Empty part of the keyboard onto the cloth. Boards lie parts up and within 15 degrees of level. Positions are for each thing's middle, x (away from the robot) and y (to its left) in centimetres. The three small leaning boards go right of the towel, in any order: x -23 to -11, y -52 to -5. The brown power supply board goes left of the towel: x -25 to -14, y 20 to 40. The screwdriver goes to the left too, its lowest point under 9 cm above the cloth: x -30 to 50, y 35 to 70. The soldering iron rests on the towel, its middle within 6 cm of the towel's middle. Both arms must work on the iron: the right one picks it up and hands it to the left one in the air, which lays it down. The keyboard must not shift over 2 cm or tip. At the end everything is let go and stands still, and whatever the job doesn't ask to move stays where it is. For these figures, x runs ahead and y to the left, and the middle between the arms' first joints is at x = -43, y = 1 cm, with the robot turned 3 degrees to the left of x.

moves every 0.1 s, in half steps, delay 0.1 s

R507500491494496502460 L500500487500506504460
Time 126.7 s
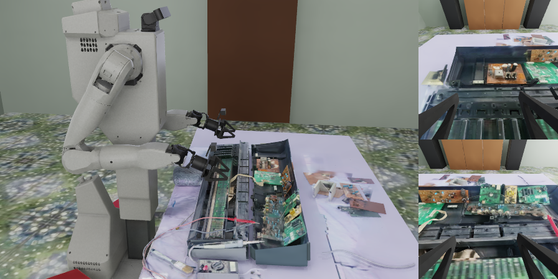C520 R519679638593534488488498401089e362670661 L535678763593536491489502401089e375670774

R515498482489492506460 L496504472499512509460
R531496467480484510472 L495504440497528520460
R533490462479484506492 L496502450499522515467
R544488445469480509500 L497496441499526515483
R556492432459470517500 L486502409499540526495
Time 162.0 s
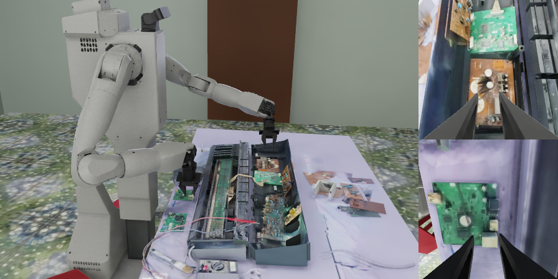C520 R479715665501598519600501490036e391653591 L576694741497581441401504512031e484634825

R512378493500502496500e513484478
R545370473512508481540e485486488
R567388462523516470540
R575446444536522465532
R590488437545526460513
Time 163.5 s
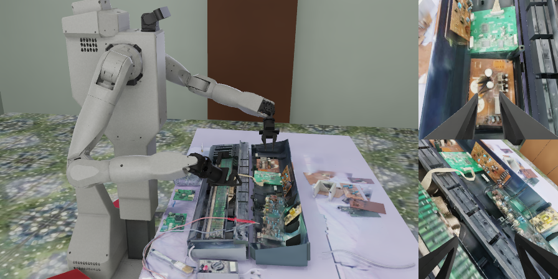C520 R528686630573556540562470428082e382670623 L576694741497581441401504512031e484634825

R575498455523538492500
R561496463516530492500
R577498448521542494500
R553500470516530498500
R570496459520540497500
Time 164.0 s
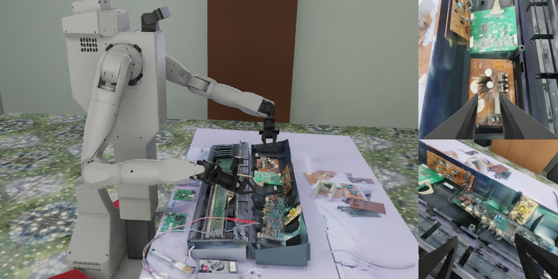C520 R542687620584548524538479410082e393676636 L576694741497581441401504512031e484634825

R552496468515530499500
R574498451520546503500
R592498443526558507500
R601506445524556506500
R603514466519542506500e629490559
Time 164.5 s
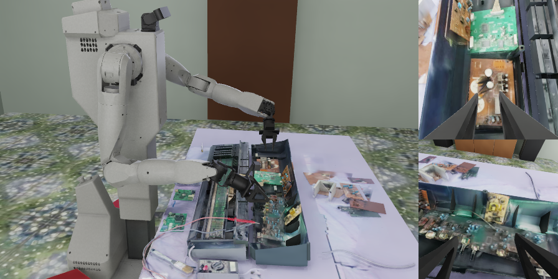C520 R559688605587549494497494400082e413679651 L576694741497581441401504512031e484634825

R579526483512522504500
R556528496506506500500
R530526495
R523528492
R514514497e507498485
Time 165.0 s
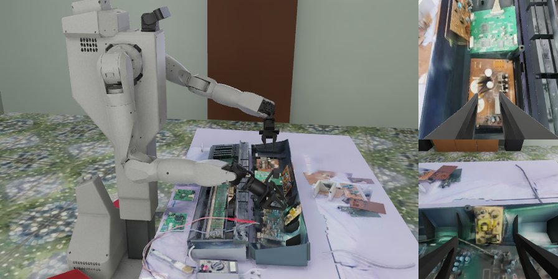C520 R572694603585551489487499401082e428678657 L576694741497581441401504512031e484634825

R508502497e501500485
R500494496
R499496496
hold
hold
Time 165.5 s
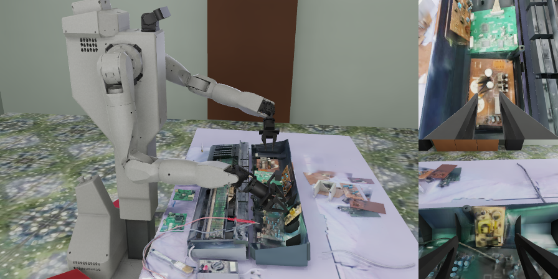C520 R574696603585551489487500401082e429677655 L576694741497581441401504512031e484634825

hold
R507506495 L500510496
R512512493502502499500 L498520490
R524524489504502499500 L495538481
R532528488506502498500 L491550471501502504500
R531524493 L492548473
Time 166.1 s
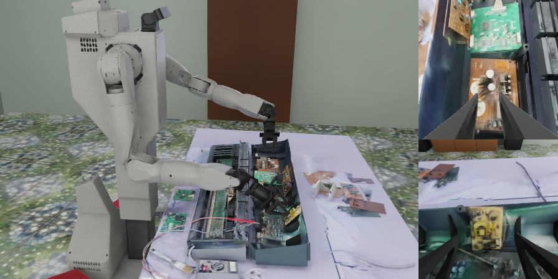C520 R576699601585551489486501401082e431677655 L577698739497581442401505511031e484635823

R526518497e517494483 L493534475
R521512499e510496481 L497522482
R516510496 L500518487
R511506494 L500512494
R508504499 L499508496
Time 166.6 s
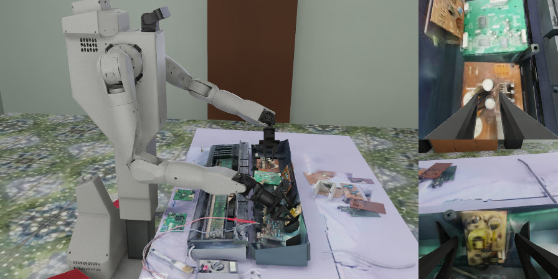C520 R581703600585551489486503401082e435676652 L576705735496581442401503512031e485638819

R504500500499500498460 L497504497500500500469
R504498500499500498460 L497504499500500500469
R502500499500500500460 L497502499500500500484
R501500502500500500460 L498502501500500500487
R503500501500500500460 L498502501500500500487
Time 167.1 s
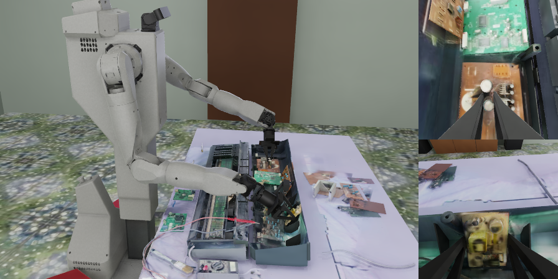C520 R581703600586550489486502401059e436676652 L576706734496581442401503512014e485639818

R502500499500500500460 L498502501500500500487
R500490500 L498490501
R500480500 L500478504
R496460501 L500452506
R496440500 L507428512
R492424501e490502485 L511404513
